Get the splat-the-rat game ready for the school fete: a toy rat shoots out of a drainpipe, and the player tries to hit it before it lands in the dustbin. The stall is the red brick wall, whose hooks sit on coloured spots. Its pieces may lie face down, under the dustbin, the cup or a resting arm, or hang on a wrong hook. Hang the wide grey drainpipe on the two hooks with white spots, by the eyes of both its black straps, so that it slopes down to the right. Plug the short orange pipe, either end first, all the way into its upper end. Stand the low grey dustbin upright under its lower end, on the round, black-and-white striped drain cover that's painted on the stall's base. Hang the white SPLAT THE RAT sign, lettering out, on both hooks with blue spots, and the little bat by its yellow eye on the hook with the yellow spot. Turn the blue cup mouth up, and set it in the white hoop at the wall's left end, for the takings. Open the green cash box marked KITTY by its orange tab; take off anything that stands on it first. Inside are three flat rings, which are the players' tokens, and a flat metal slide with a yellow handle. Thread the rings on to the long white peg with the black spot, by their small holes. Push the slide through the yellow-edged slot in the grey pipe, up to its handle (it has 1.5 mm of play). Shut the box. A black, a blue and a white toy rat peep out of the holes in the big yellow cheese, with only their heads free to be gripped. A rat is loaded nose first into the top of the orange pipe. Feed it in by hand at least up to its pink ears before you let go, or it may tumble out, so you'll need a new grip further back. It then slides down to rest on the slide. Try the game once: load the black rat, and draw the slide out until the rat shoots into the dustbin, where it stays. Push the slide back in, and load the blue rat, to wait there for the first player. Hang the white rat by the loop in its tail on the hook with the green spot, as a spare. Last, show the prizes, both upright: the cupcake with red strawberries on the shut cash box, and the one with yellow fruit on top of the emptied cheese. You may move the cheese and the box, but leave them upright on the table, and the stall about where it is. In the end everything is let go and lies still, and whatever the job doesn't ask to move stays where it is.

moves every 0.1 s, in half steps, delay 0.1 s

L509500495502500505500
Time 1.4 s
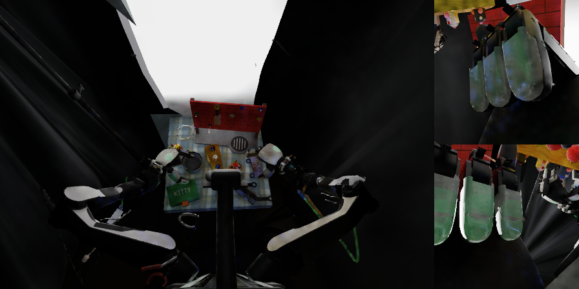C562 R543752358421557476545528415095 L467739348593534488515495599095

R507500503 L521500491503500508500
R507500503 L538496481504500510500
R505500504 L547496474505500513500
R505500504 L552494467504500512500
R506500502 L552492467502502512500
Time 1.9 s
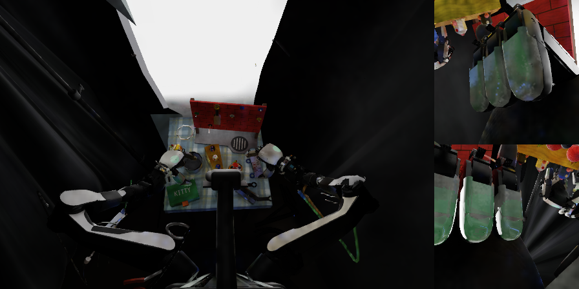C562 R543752358421557476545528415095 L471740346588547491515492599095

L552492467502502512493
L552490469504502510493
L552492469502502510493
L552492467502504510495
L552490467502504512494
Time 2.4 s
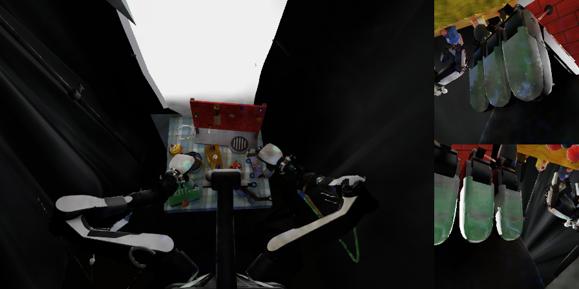C562 R543752358421557476545528415095 L479739341579561493517489598089

L552490469502504512500
L556488469500506511495
L556488469499506513500
L560488471498508514500
L559490472498508514500
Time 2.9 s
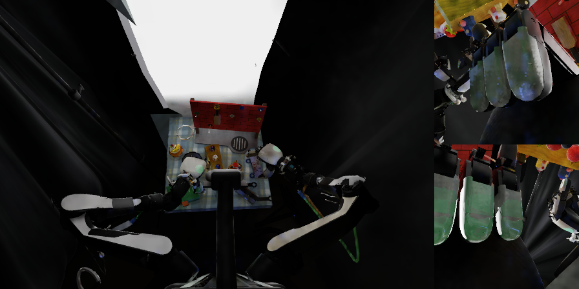C562 R543752358421557476545528415095 L487738336567574493521490597083

L548492479497506507500
L544494483497506507500
L537496489497506512500
L536496491497506512500
L534496490496506509500
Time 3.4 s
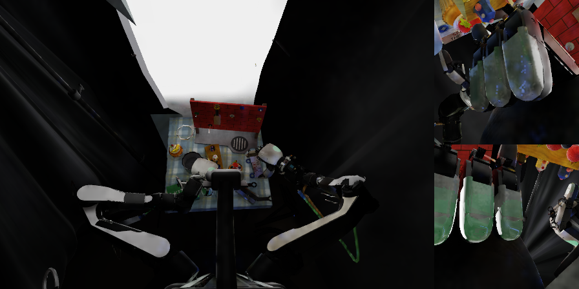C562 R543752358421557476545528415095 L495737333558581490526494596083

L529496493499504508500
L526498495499504508500
L524500495498506510500
L524500495497506512500
L519500495497504507500
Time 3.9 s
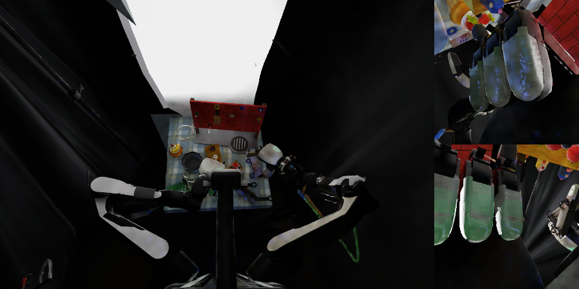C562 R543752358421557476545528415095 L499737332549586487529498596083

L515498495
L508498497
L503498499
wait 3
L510512496
L516522493
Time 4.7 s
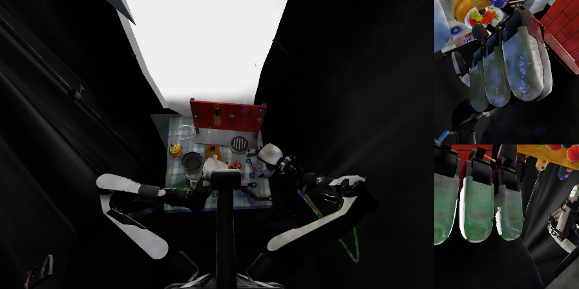C562 R543752358421557476545528415095 L501738332548587486530500596083

L518528492
L514520493
L510514496
L510514498
L509516495
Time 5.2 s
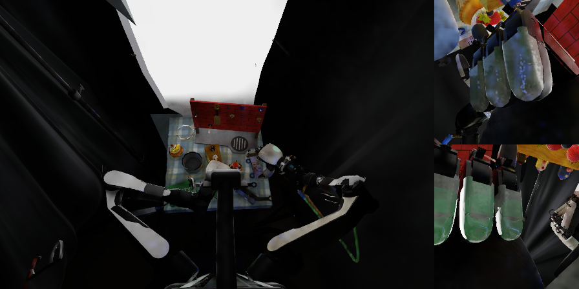C562 R543752358421557476545528415095 L504742331548587485530500595083

L509516495
L509516495
L510516496
L508512497
L503506497501500498460
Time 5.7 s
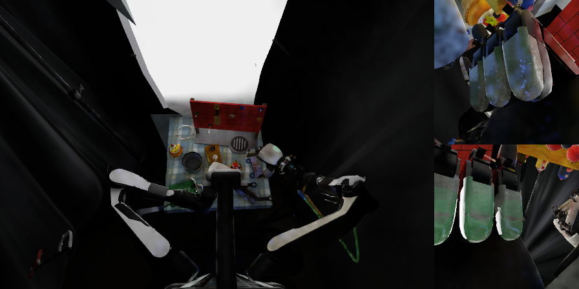C562 R543752358421557476545528415095 L506745330547587485530500595083

L501502498501500498460
L498502499500500500460
L498502499500500500460
L501502498500500500460
L501502498500500500460
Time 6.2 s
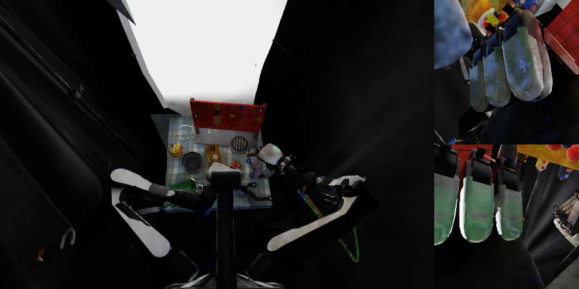C562 R543752358421557476545528415095 L506745330548587486530499595059

hold
hold
hold
hold
L500486500
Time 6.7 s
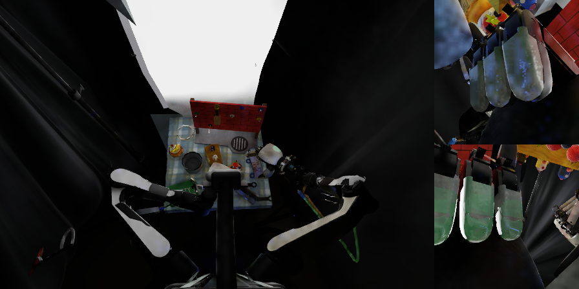C562 R543752358421557476545528415095 L506745330548587486530499595059

L500472500
L502450501
L503430503
L502422505
L503424503
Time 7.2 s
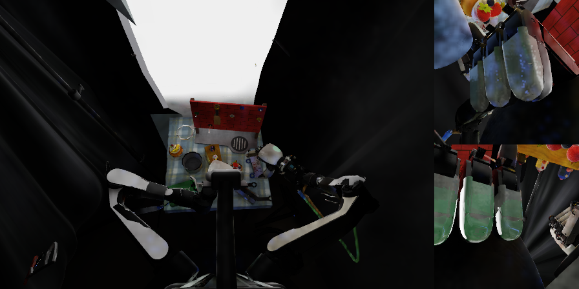C562 R543752358421557476545528415095 L506737329547587485530501595059

L500436504500496489490
L500446504499492482490
L494464510498486473490
L489476515498482467490
L482486518498480467490
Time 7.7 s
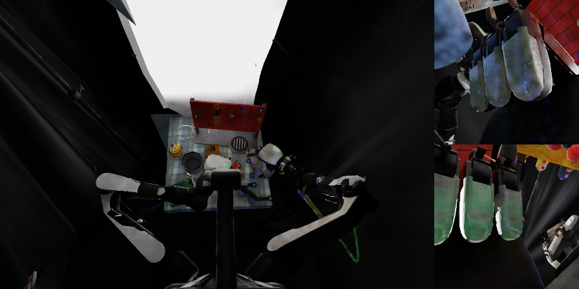C562 R543752358421557476545528415095 L507725330560579487524498597059

L477490519497480466490
L477492519497480466490
L476492521496480468490
L474492522498480469490
L474490522498482469490
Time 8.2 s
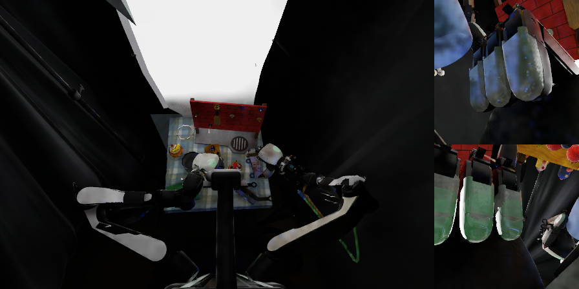C562 R543752358421557476545528415095 L504722334583556496506498600059

L472492521495482470490
L472492521495482470490
L472492521496480468490
L471490523496482468490
R488486504498500499500 L469492522495482470490
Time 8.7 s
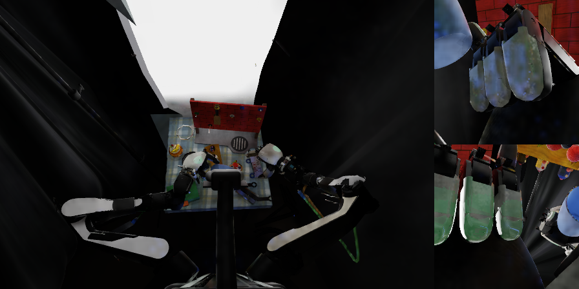C562 R543752358421557476545528415095 L499720338596529508491504599059

R475474509496500498500 L467492523494482472490
R461454512494502500500 L467494523494482472490
R452442512492502499500 L469494522494484472490
R465454512 L476498516498490484490
R465452512496502498500 L475498518498490484490
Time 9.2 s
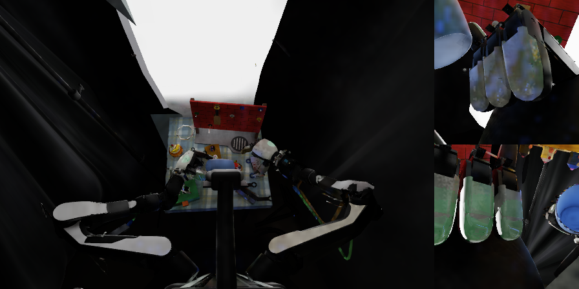C562 R535745360422557474545523414095 L494718342598503520479514597059

R459450511493504497500 L476492521495488474490
R464456509 L478496517497490481490
R460456507496502498500 L476500516496490483490
R458454507493504497500 L475494518495488474490
R463456506 L477498514497492481490
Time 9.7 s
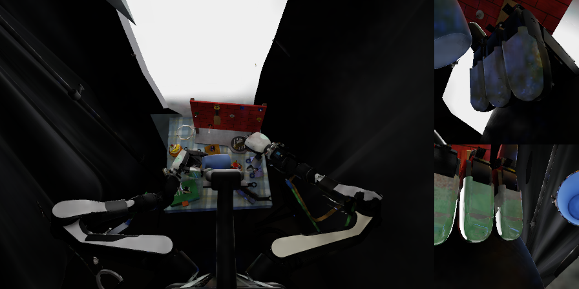C562 R527735363423558473543517412095 L489716346594484529475524594059

R459454505496502498500 L474500515498492484490
R453454504493502497500 L473494519497488477490
R455456505 L476498516497490481490
R451454504496502498500 L476498516497492481490
R451452504493504495500 L476496516497492475490
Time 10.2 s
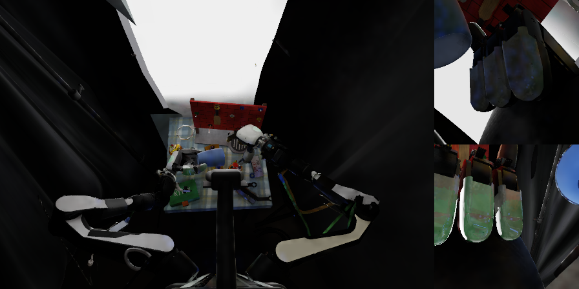C562 R518724365422557473541513410095 L484715349587468538472533590059

R453454504497504497500 L477498514498492480490
R450456501498502499500 L479500513498492484490
R459466500498502495500 L485498511498494484490
R461468499497504497500 L485498509500494485490
R464470498496502498500 L488498508499496487490
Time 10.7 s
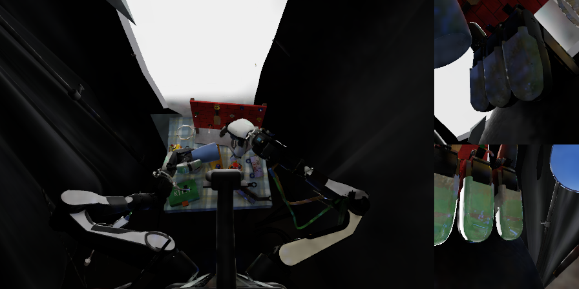C562 R509715366423558475536508407095 L478715352577455545473540587059

R472478499 L491498507499496491490
R481486499 L496498505
R486490498499502497500 L496496505500498494490
R487490501 L494496504501498492490
R485488500501502498500 L494498504500498494490
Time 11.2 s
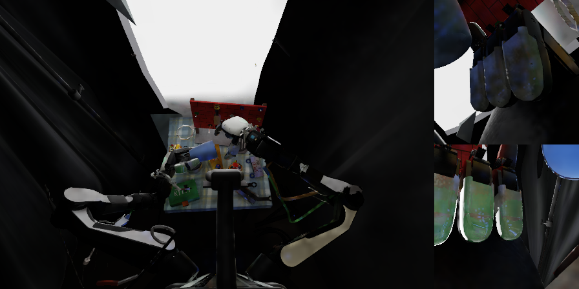C562 R504711365423559475535506407095 L476714353573450547473543586059

R483488499500502500500 L494498504500498494490
R486490498499502497500 L496496505500498494490
R486490498 L496498505500498494490
R490492498 L497496503
R494496500
